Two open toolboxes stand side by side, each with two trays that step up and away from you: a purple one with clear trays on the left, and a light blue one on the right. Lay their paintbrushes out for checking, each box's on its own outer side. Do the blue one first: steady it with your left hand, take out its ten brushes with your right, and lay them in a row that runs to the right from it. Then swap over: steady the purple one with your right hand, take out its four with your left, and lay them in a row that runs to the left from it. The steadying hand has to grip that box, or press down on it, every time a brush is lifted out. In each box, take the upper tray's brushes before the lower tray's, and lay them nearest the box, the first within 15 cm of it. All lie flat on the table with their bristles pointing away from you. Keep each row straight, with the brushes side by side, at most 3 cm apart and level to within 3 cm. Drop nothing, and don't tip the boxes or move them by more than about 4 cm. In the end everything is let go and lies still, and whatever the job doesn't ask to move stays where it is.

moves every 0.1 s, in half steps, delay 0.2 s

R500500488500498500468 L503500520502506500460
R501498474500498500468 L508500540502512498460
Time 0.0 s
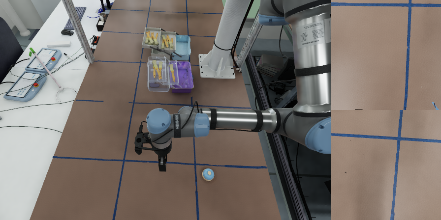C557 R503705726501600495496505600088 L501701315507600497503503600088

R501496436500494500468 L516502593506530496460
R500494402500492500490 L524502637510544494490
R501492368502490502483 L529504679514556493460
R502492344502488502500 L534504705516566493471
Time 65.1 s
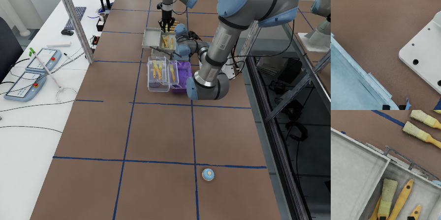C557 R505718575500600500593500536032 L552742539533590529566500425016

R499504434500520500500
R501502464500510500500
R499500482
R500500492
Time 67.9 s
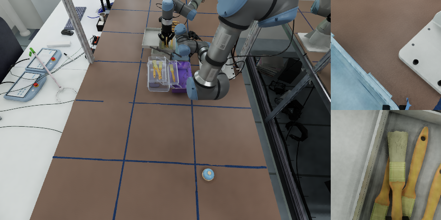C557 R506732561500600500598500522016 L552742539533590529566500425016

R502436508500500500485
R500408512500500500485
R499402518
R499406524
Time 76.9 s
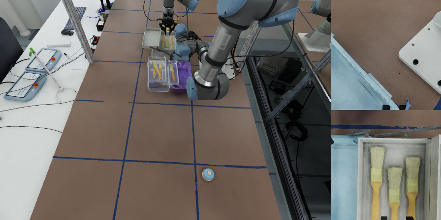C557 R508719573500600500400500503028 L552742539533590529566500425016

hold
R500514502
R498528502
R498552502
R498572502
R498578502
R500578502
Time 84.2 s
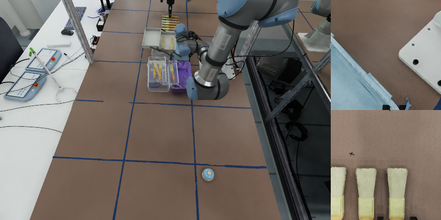C557 R516749700500600500504500600038 L552742539533590529566500425016

R503400366500456500491
R503404332500446500491
R502410310500438500490
R504412298500434500500
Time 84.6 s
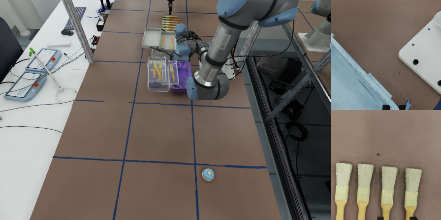C557 R516738688500600500491500600030 L552742539533590529566500425016

R501412290500432500500
R501412286500432500500
R501412286500432500500
R503418284500432500500
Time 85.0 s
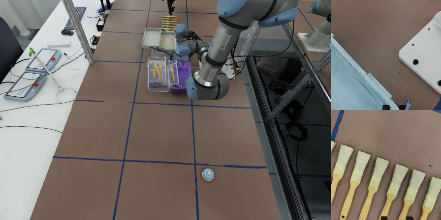C557 R516729667500600500468500595028 L552742539533590529566500425016

R503424282500430500500
R503436280500430500500
R503448278500430500500
R503466276500430500500
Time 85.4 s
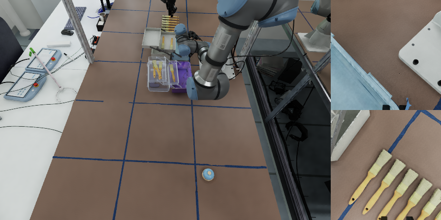C557 R516718638500600500439500579028 L552742539533590529566500425016

R503480274500430500500
R503494272500430500500
R503504270500430500500
R503514272500430500500
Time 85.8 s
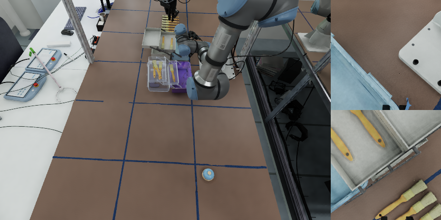C557 R516715614500600500421500561028 L552742539533590529566500425016

R503518272500430500500
R503520276500432500500
R503520278500434500500
R502516314500444500500
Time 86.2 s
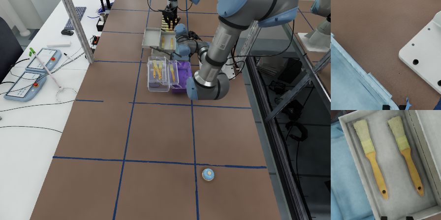C557 R516716586500600500407500536028 L552742539533590529566500425016

R502514348500454500500
R502508400500470500500
R502506440500482500500
R503502468502490500500
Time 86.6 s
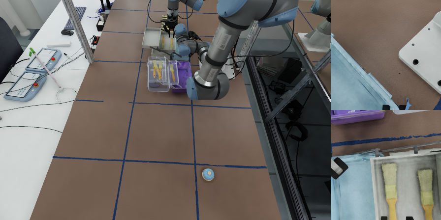C557 R516719561500600500401500511028 L552742539533590529566500425016

R501502486
R502500494
hold
hold
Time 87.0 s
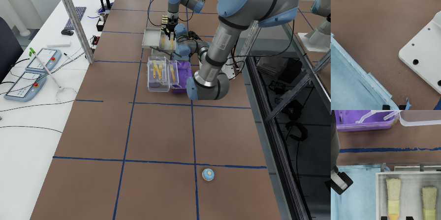C557 R516719557500600500400500507028 L552742539533590529566500425016

hold
hold
hold
R500514502
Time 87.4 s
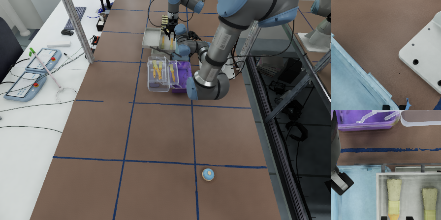C557 R516719557500600501400500506028 L552742539533590529566500425016

R500528504
R500552506
R500572508
R500578506
R500578504
R500564504
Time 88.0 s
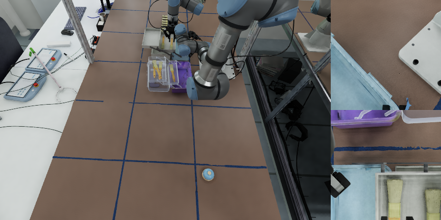C557 R516724558500600501400500506028 L552742539533590529566500425016

R500552502
R500536502
R500524502
R500516502
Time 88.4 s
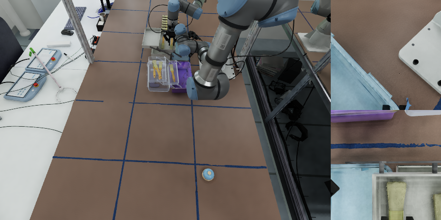C557 R516732558500600501400500506028 L552742539533590529566500425016

R500510502
R500506502498500500473
R500504500498500500473
R500502500498500500473
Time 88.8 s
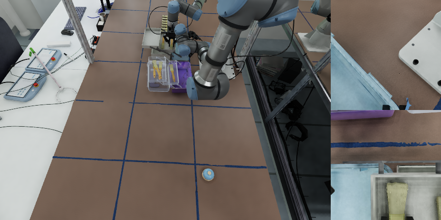C557 R516734558500600501400500506028 L552742539533590529566500425016

hold
R500482500500500500480
R500464502500500500480
R500430508500500500480
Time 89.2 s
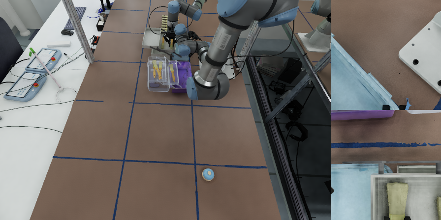C557 R516734558500600500400500506021 L552742539533590529566500425016

R498400512
R499392520
R499394526
R499420522
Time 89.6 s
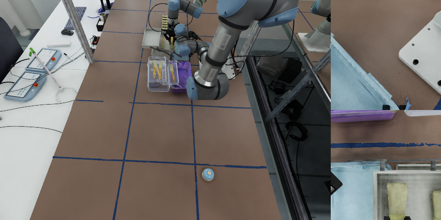C557 R516728559500600500400500506021 L552742539533590529566500425016

R501446516
R500468510
R500482506
R498490502
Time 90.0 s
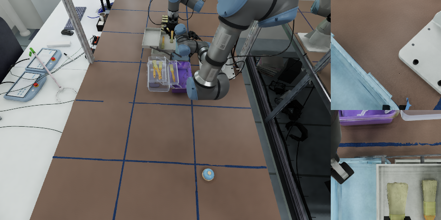C557 R516718561500600500400500506021 L552742539533590529566500425016

R498494502
R498496500
hold
hold
